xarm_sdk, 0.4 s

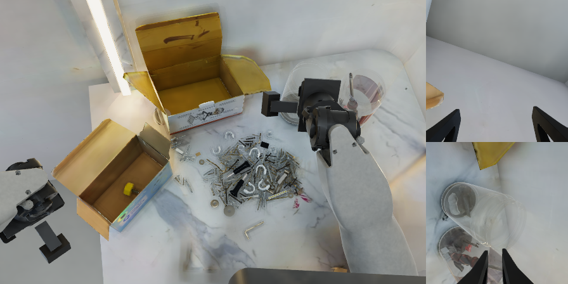R 561 -81 213, 67 -1 -74, 74 -1 67, 14. L 289 457 196, -2 41 -91, -67 67 32, 69. Camera 155 96 966, 36 2 -93, 6 -100 0
right.set_servo_cartesian([561.5, -80.7, 212.9, 137.6, 0.1, 89.3])
right.set_gripper_position(129)
left.set_servo_cartesian([289.0, 457.2, 195.8, 160.9, 15.5, -140.0])
left.set_gripper_position(651)

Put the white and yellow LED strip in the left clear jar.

right.set_servo_cartesian([554.6, -78.3, 200.9, 139.4, 0.7, 90.5])
right.set_gripper_position(127)
left.set_servo_cartesian([286.5, 459.8, 195.5, 160.4, 15.5, -140.0])
left.set_gripper_position(665)
